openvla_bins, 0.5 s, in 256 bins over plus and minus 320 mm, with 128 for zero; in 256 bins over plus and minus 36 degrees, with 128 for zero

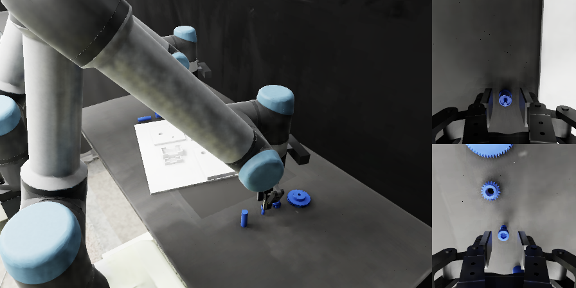R 124 141 851, 0 82 57, 31 54 -78, 27. L -103 -147 1310, 1 82 58, 31 55 -78, 28. Camera 660, 0 -82 -57

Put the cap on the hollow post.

128 128 128 128 128 128 80 128 128 128 128 128 129 0
